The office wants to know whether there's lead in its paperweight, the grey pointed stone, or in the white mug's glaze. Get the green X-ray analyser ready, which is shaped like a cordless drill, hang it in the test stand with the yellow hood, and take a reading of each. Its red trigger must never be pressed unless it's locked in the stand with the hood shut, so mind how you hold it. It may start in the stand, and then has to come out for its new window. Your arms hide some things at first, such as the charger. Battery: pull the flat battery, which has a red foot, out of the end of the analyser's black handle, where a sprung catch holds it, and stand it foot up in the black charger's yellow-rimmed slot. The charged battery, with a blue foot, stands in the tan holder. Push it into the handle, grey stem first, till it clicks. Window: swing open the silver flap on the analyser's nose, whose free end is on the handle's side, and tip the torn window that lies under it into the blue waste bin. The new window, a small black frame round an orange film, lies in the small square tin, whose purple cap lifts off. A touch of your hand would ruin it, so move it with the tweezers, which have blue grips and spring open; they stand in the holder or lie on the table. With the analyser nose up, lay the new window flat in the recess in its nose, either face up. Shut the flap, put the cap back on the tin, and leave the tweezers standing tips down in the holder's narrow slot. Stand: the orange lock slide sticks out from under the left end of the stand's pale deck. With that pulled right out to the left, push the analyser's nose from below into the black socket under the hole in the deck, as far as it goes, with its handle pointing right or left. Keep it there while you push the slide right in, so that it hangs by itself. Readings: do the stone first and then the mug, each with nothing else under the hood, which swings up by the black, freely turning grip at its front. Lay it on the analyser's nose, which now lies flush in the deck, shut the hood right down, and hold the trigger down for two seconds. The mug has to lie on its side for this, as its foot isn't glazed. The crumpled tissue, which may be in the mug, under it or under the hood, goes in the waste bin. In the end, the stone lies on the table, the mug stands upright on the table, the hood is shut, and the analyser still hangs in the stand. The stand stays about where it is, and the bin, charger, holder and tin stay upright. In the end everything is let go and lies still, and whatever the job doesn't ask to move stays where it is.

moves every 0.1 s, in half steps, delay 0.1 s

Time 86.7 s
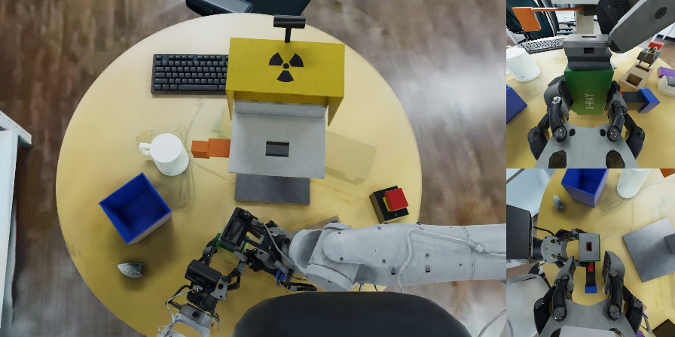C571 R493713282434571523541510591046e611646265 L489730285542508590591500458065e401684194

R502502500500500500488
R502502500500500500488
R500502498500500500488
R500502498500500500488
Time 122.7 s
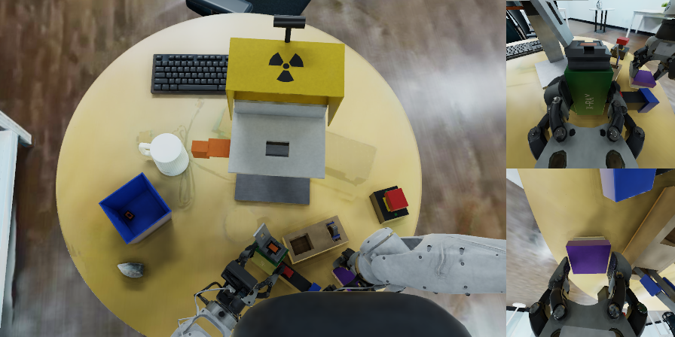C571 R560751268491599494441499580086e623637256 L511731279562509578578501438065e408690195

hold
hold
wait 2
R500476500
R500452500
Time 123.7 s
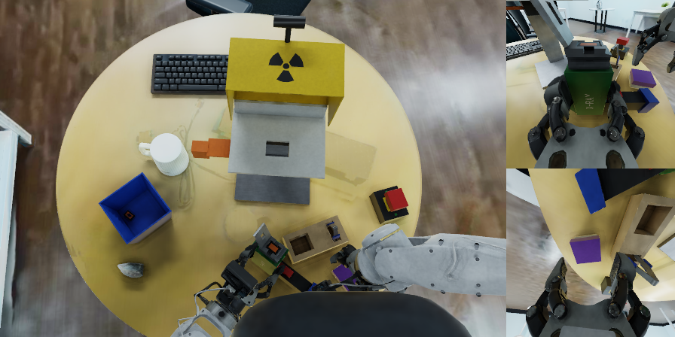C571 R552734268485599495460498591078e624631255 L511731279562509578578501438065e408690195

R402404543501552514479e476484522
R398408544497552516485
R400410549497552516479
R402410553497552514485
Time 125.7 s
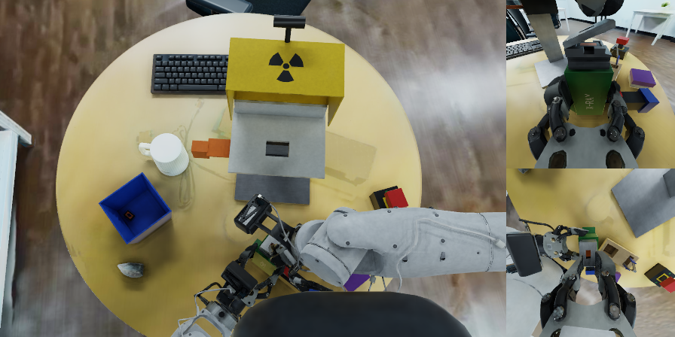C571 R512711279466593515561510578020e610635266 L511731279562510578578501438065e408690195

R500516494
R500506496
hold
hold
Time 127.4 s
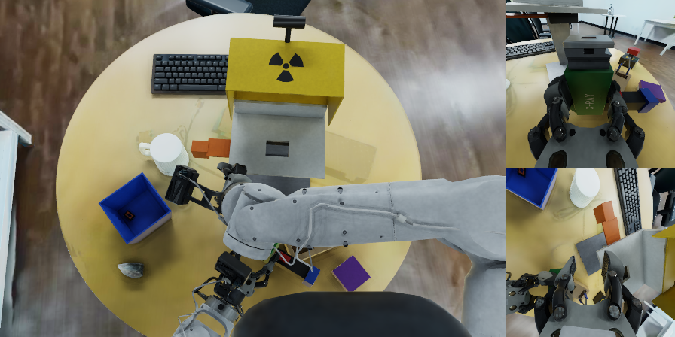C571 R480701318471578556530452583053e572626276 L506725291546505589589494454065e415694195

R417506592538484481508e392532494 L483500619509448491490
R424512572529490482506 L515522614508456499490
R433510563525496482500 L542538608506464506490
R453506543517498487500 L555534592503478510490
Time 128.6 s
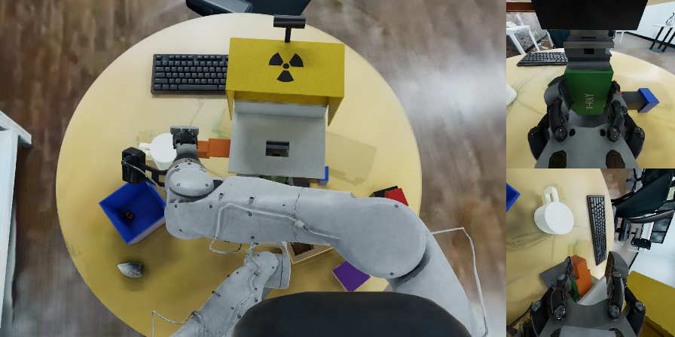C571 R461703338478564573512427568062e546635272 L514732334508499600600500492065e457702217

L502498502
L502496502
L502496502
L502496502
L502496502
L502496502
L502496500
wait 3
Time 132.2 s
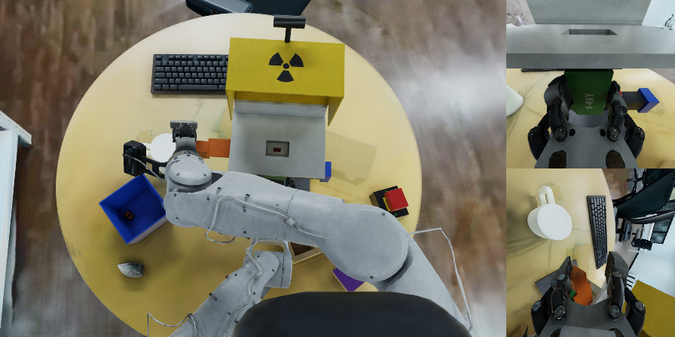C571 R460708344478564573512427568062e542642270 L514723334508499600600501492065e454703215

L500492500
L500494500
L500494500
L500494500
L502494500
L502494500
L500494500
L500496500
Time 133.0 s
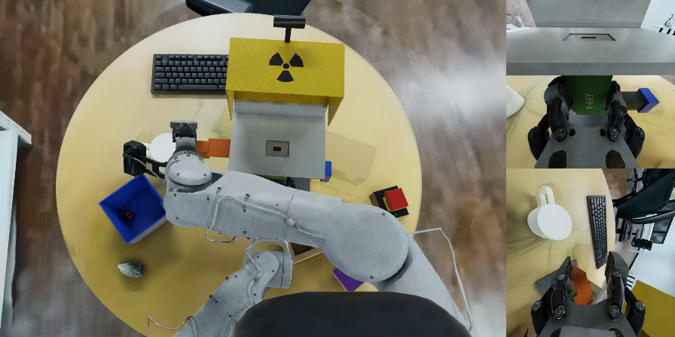C571 R460708344478564573512427568062e543642271 L514722334508499600600500492065e455703214

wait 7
R514500499
R528500498
R532498500
R530498500
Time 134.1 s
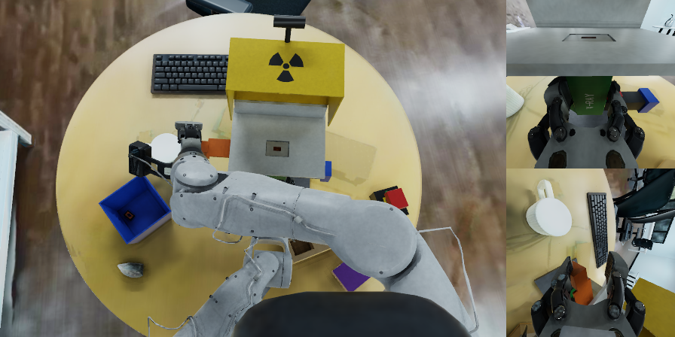C571 R463709343477564573513428568062e546642272 L514722334508499600600500492065e455703214

R518498501
R508498503e510508503
R504498502e504510500
hold
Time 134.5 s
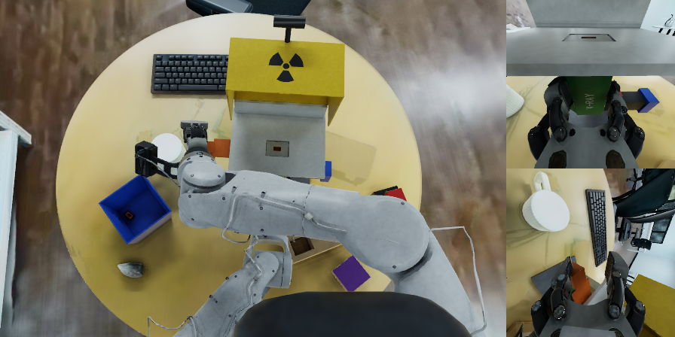C571 R466708343477564573512427567062e549642273 L514722334508499600600500492065e455703214

hold
hold
hold
R516502499
R528500498
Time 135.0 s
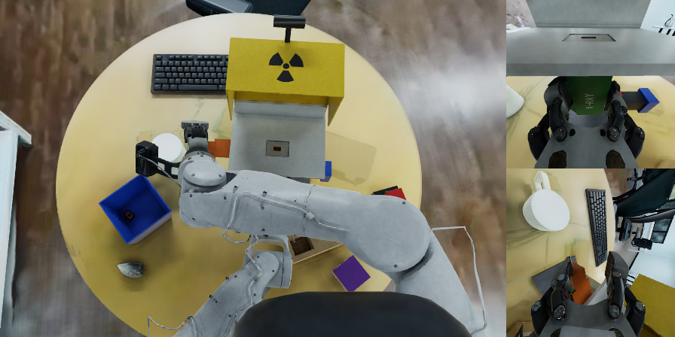C571 R466709343477564573512428568062e552642274 L514722334508499600600500492065e455703214

R542498499
R548498500
R542498501
R532498502
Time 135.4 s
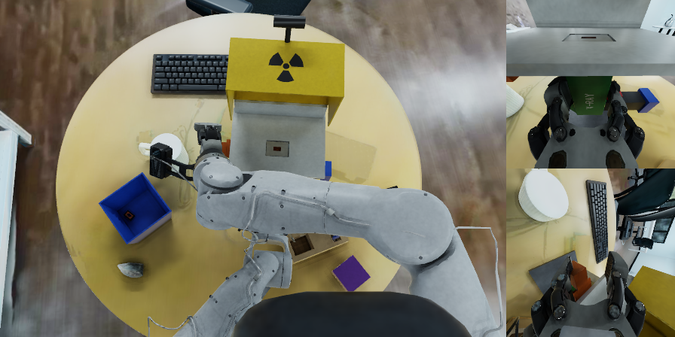C571 R475709342477565573512428568062e558641276 L514722334508499600600500492065e455703214

R516498501e518506503
R506498502e508508501
hold
hold
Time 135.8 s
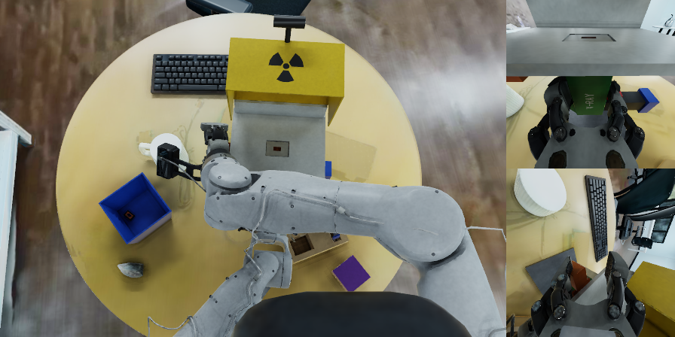C571 R476708342477564573512427568062e561641276 L514722334508499600600500492065e455703214

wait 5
R498492494
R493484485 L500500500
R503460462 L500502500502500500507
R513440441 L500506500
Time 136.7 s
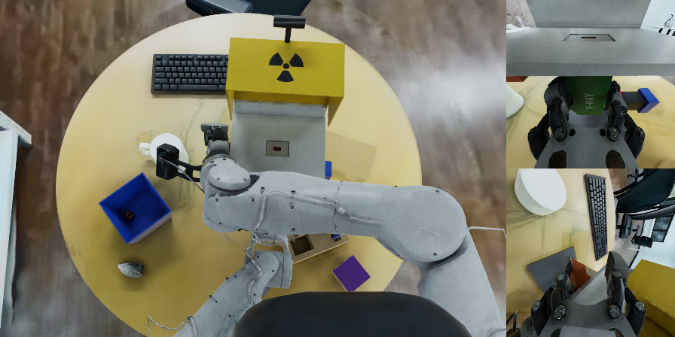C571 R477705339479565573513427568062e565638276 L514722334508499600600500492065e455703214

R530408450504488506500 L500508500500500500514
R541388465505478512500 L500510500498500500513
R558376478507478515494e629458488 L499520486494500500518e508502481
R558374476507478515494e628472476 L496526472494500502511e503504466
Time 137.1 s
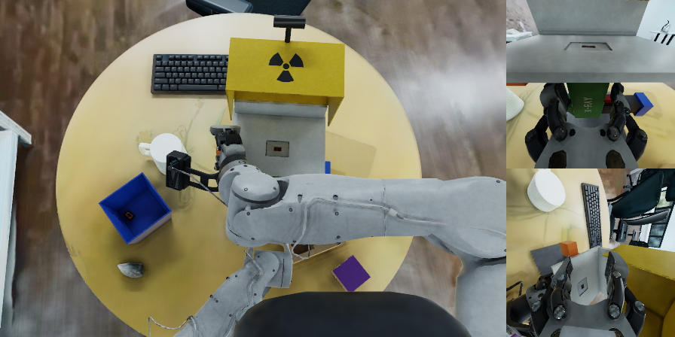C571 R487685331467561572509426567061e582629275 L514719334509494599600500491081e455703212

R560374482507478517494 L491532439492500499506
R561374491507478517500 L488530415492500499500
R567380515507478517495 L473534410492508505500
R569386535507478517500 L456534416489518509500
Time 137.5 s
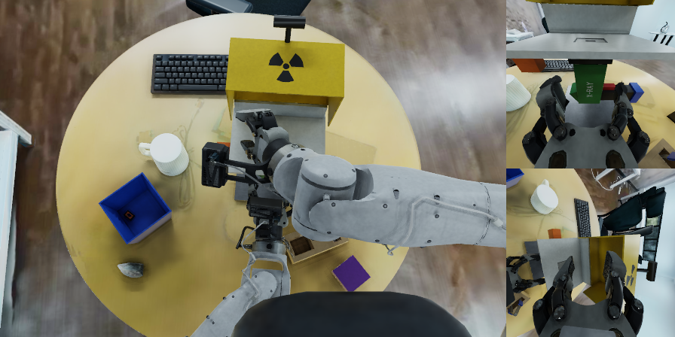C571 R499661330449554567506425565054e605625267 L512720320511495599599500489087e447703202

R575402562505480516495e572514455 L422540424487532517494
R576414578503482518500e551520468 L401540426486542521494e334452443
R579442596501484518500 L383540429484544525491e331426453
R578460606503484514500 L381536431484542525494
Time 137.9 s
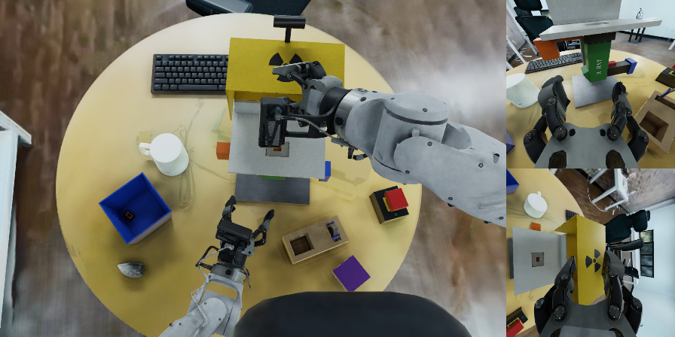C571 R514644345433546558504424564049e617626261 L495724305539504592592510461080e419694192

R572480602503490512500 L379534431484542527492
R561490591501492510500 L379534431482542527494
R536498559500492506500 L377532432482542529492
R521500540500496504500e483510515 L377532432482540531494
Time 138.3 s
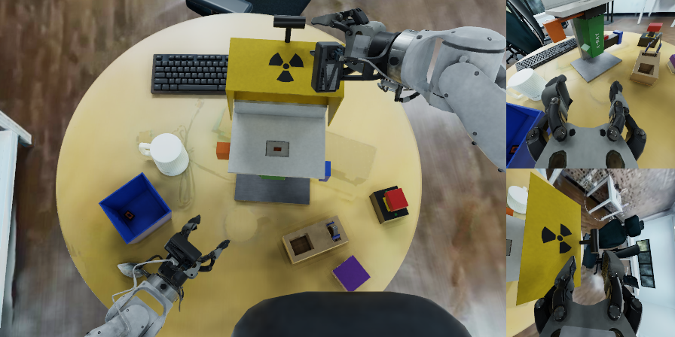C571 R528641363426540554505423563049e616628262 L473727290565519574571518432070e392670191

R503502514 L373532434482540531492
R494500502 L371534434480540531494
R490496495 L364540443477538532492
R490496495 L364540447477540532494
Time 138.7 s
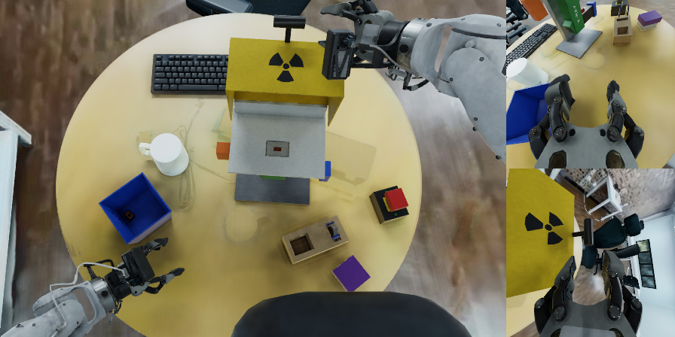C571 R530642366426540554505423564049e614629263 L452730275580539546542519411061e381648198

R490496495 L362548467479542533492
R490496495 L364554490479540533494
R490496495 L382556517480532529500
R494498498 L401556533482528527500
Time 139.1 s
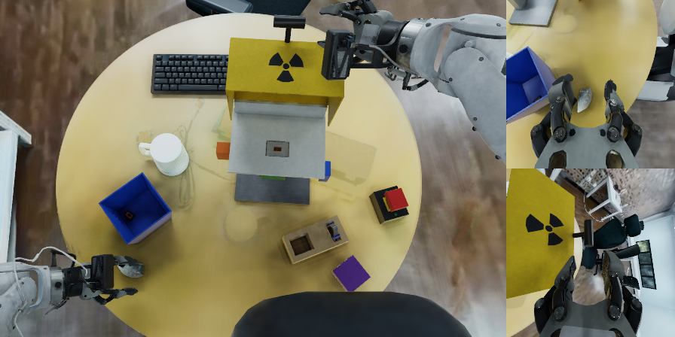C571 R529642365425540553504423564049e614628263 L428740267579561509505507400053e381648203

R496500498e500486498 L435542533489518519500
Re500486498 L458528531493508512500
L473518514495502508500
L481510507498496506500e499494512
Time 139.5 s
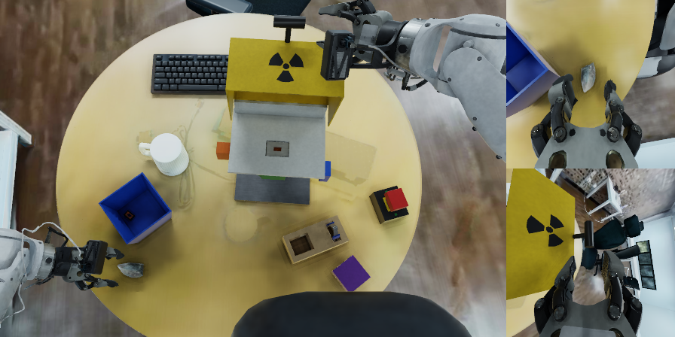C571 R529642365425540553504423564049e614627263 L420746271574567496493502400053e384658209

L486508501498496504500e498490504
L484510499
L486510499
L486510499
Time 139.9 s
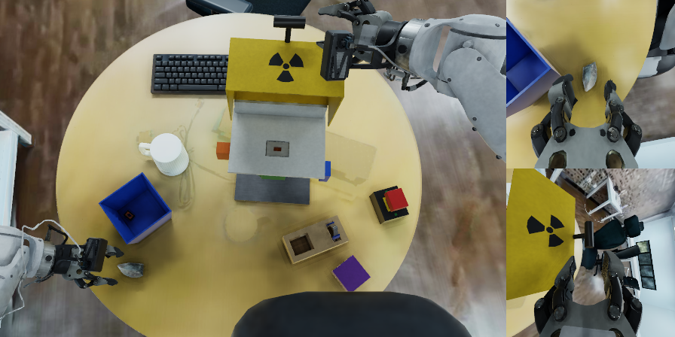C571 R529642365425540553504423564049e614627263 L420746272574567496493501400053e384657210

L486510499
L486510499
L486510499
L486510499
L486510499
L490506499
L494504500
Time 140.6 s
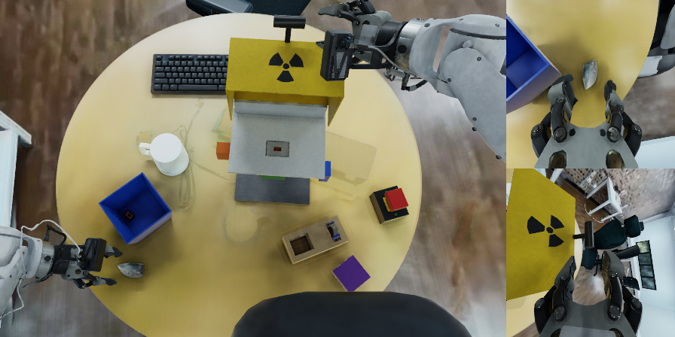C571 R529642365425540553504423564049e614627263 L419746272574568496494501400053e384658210

L496502500
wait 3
R489504507 L510512499
R479510512 L522522498
R477514516 L530524496
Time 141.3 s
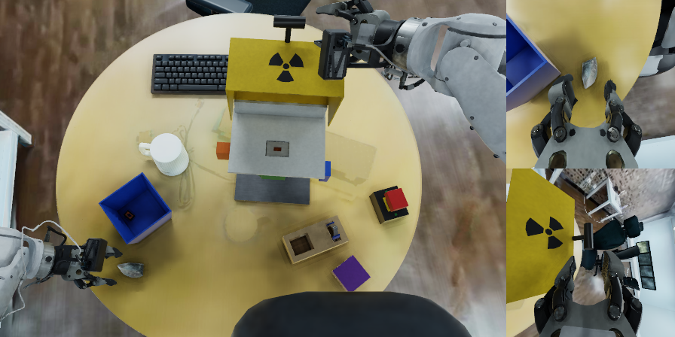C571 R526642366425539553504423563049e612627264 L420749271573568497495500400053e384658210

R483516515 L526520498502502500500
R487512513 L520514500e501498510
R491510511 L518510501e499494514
R493510508 L510510499
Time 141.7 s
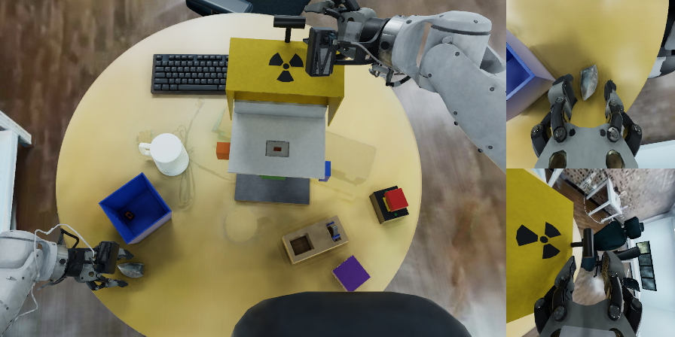C571 R523644368425539553504423564049e609627266 L425753271573568497495501400053e385660211

R495508508 L510508499
R495508508 L512506499
R495508508 L512508499
R494508506 L514508499500502498500e501496514
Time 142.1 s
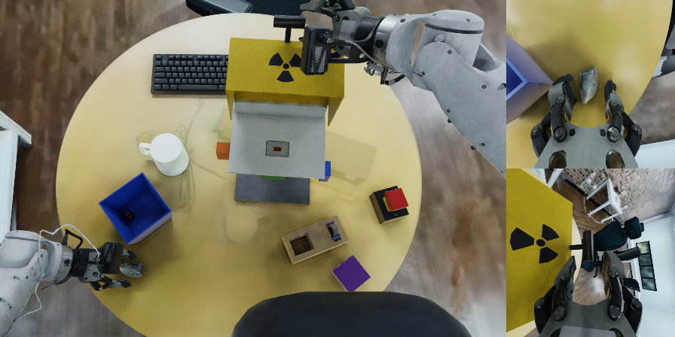C571 R521644369425539553504423564049e607628267 L426754271573569497494501400053e385660212

R498508504 L510506499e499492514
R502506504500500500460 L498502500500502502460
R504504504500502500460 L496500502500500502460
R502504502500502500465 L498500502500500502461
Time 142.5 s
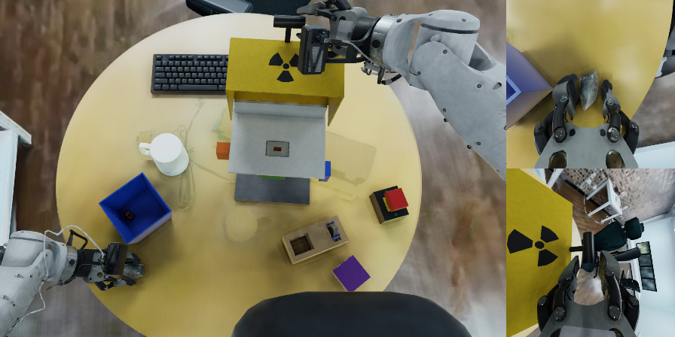C571 R521645370425539553504423564021e607628268 L428755271573568496493501400033e385660213

R502502502500500500480 L498500500500500500467
R502502502500500500480 L498500500500500500467
R502502500500500500480 L498500500500500500467
hold
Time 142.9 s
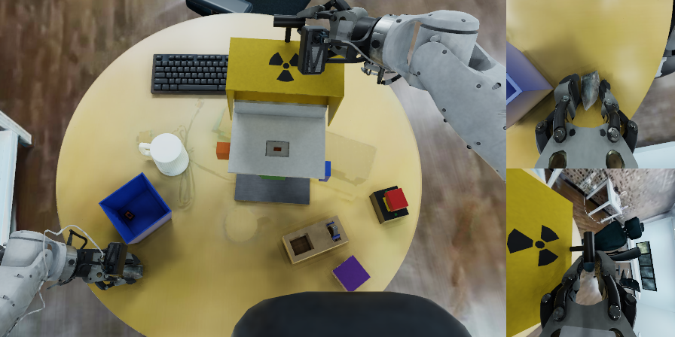C571 R521645370425539553504423563021e606628268 L428755270573568496494501400033e385659213

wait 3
R507500513496500500490 L494488502
R512500523492500501490 L488474501
R513508541488502501490 L468454504
R512516553486504501490 L451440508
R507516543492506499490 L483440515502494500490
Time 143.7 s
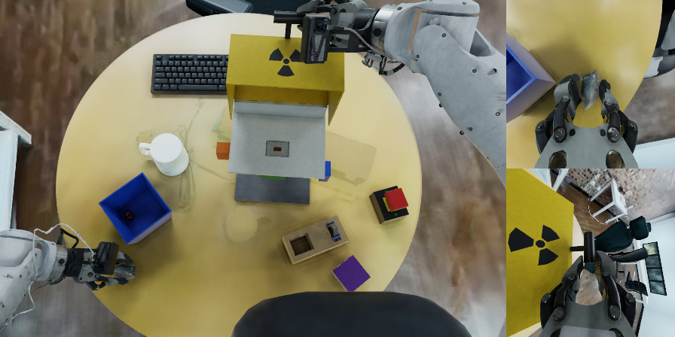C571 R521647375423543548504429570021e600628271 L422747271574568495493501400033e383654212

R500514526496504500490 L525442518502488498490
R499506510 L575432522504486494490e485448485
R500502504 L596426529504482494490e487446487
L608424532502484494490
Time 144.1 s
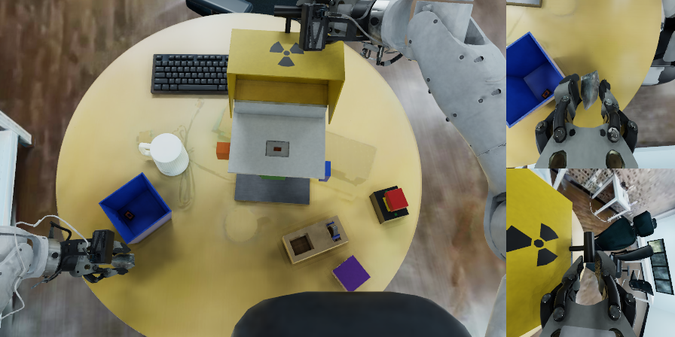C571 R521649378424544548505430571021e594627273 L432734277575566507507503400033e381646209

Re498486498 L607426540502484494490
Re498484498 L604424550504482494490
L604424554506482496490
L604426556504482496490
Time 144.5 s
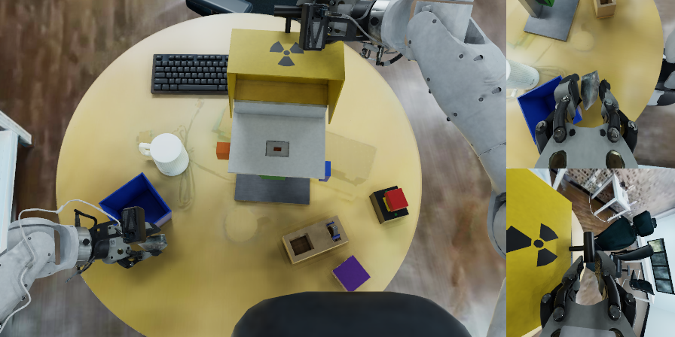C571 R521649379424544548505430572021e594626273 L452721287574564520523503403033e380643210

L608424558504482496490
L606426560504482496490
L608426560502482496490
L607430564502482498490
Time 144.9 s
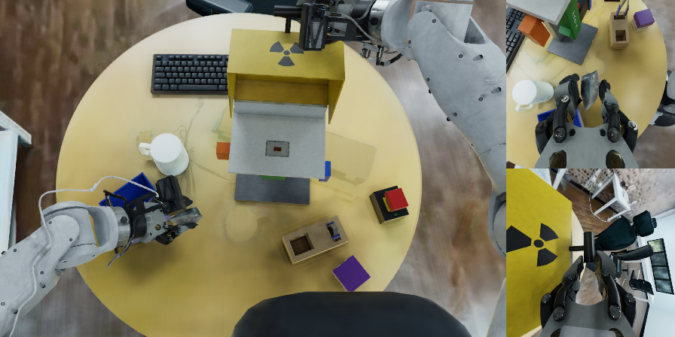C571 R521649379424544548505430571021e594626273 L472708300570564532539503408033e384651218

L611430567502482498490
Re498486498 L611442573500480498490
Re498484498 L610454577498478498490
L606472580498478500490
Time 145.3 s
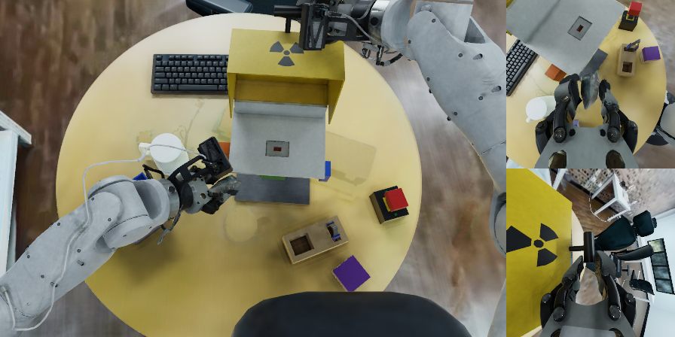C571 R521649379424544548505430572021e594625273 L493698315563565542554502416033e396664235

L606482582496478502490e613546599
L595496575496478502490e610534583
L587500565496480500490
L557506544496488502490
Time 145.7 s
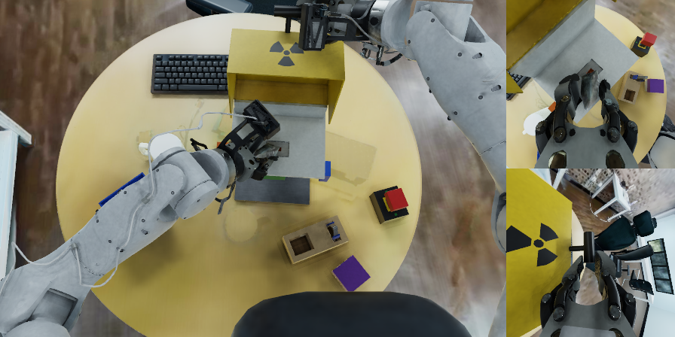C571 R521649379424544548505430571021e594624273 L512697331554567551568501426033e414671251

L536502527498494502490
L513502513
L508498503
hold
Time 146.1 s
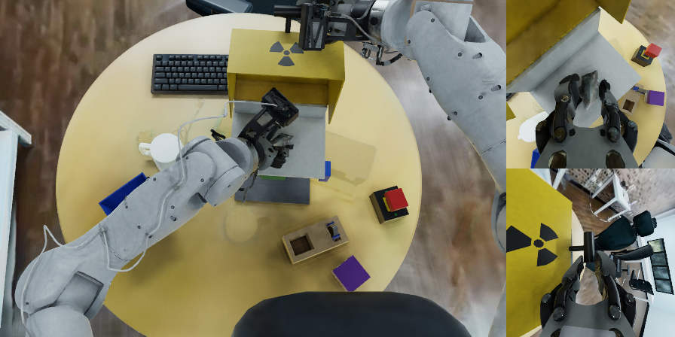C571 R521649379424544548505430571021e594624273 L516698335552568551570501428033e422671256

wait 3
L498508502
L494516504
L494522502
L496522500
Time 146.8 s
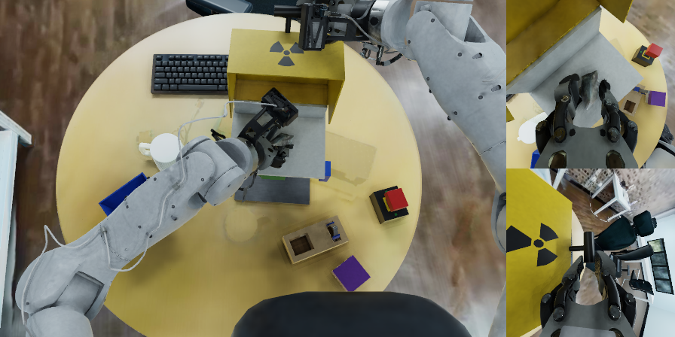C571 R521649379424544548505430571021e594624273 L516699335552568552570501428033e422671256

L498512500500500500529
L498506500500500500529
L498502500500500500525
L498502500500500500507
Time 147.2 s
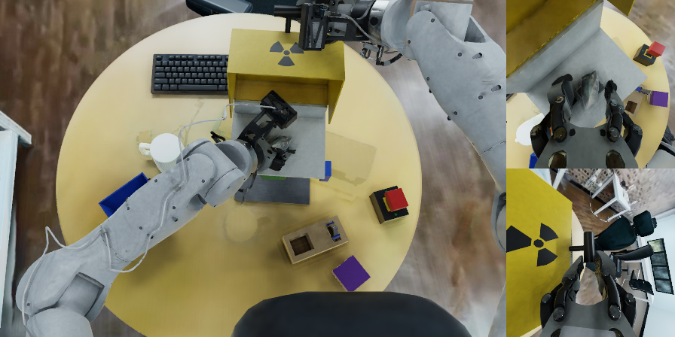C571 R521649379424544548505430571021e594624273 L516701335552568552570501428060e421672255

hold
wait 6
L489484487
L476468476
L467454461499496490500
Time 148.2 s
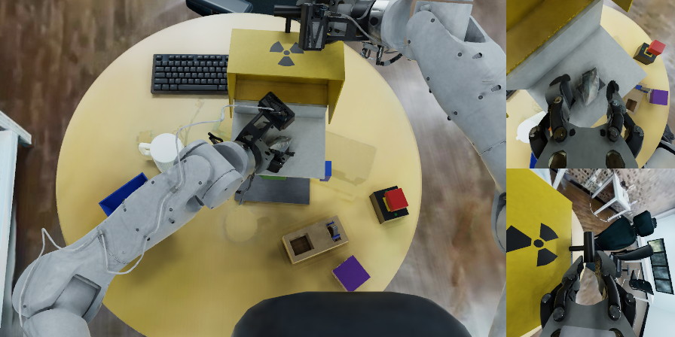C571 R521649379424544548505430571021e594624272 L513699333552568551569501428061e418672252

L462452449497492482500
R501492482506500498490 L477472436495486465500
R501482464512500499490 L493488429492482449500
R500476442516498499490 L510516425486480447500
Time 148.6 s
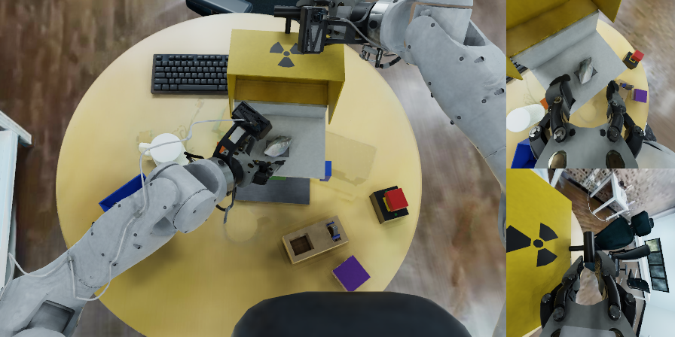C571 R521647376425542551505427568021e600623270 L509691321563555555574481435061e410676241

R501476432520498500490 L517526429484480447500
R500480428522498498490 L527540436482480446500
R502484428522500498490 L526550450480476450500
R502490426520500498490 L531560466478474450500
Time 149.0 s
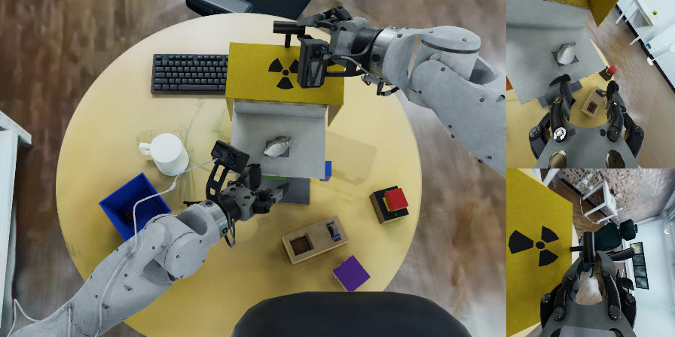C571 R520643362425534557504417555021e614623262 L514697310571535561569447451061e411688220

R500496426520498498490 L529566482478472450500e567560409
R501502430522500498490 L526576500476468452500e582554418
R501506430522500498490 L523578512475466454500
R501512430522500498490 L524578522477466456500
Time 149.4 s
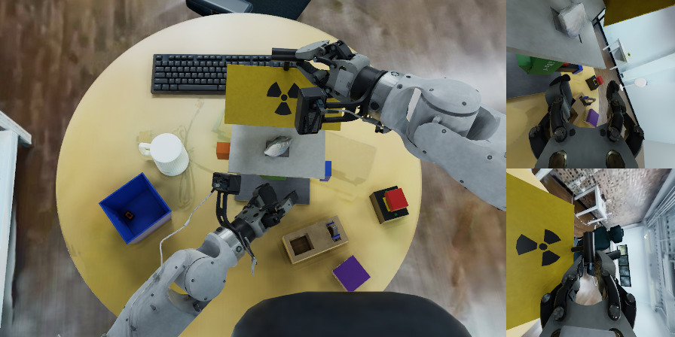C571 R519643347425525561503409541021e624625254 L520710310566520573553419474061e425699205

R501516432522500500490 L524580530477464456500
R501522434520500500490e533536466 L525580536477464456500
R501526436520500500490e528538470 L525580538477464458500
R503532440522502500490 L525574538477464462500
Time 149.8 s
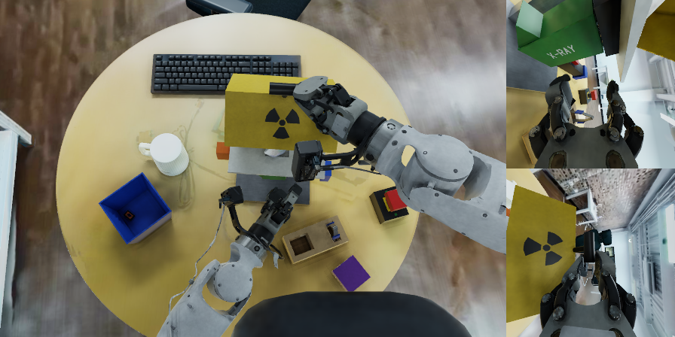C571 R518648333425516564501403525021e630630248 L525724317550512586527404498061e444703200

R502536442522502500490 L523568536477466464500
R502540446520500500490 L518548525484476475500
R502544448520500500490 L511530519491484485500
R502550452520502500490 L503514510495492492500
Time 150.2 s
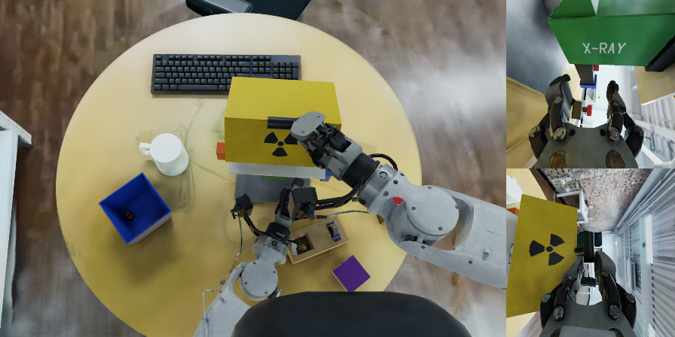C571 R518655322425505566501400508021e633636244 L529734322536514592507401512061e459704201

R502554454520502500490 L502504504
R501556460518500499490
R501556466516500499490
R500554474512502499490
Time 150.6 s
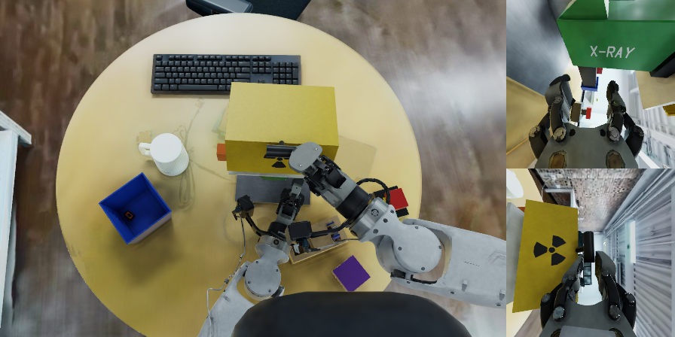C571 R517665313426495567500400492021e633641243 L529735323535515592506401513061e461703202

R498552480510500499490e494536504
R497546486508500497490e494532502 Le489502509
R499542488504500496490 Le487502511
R498528494
